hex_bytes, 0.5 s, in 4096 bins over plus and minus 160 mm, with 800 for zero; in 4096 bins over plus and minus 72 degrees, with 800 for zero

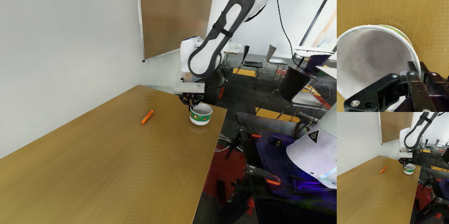R 137 403 589, 14 99 -4, -93 14 33, 6. Camera 480, 1 59 81, 100 -3 0

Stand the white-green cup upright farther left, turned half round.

8EC7506407FD7CF6A3FF4
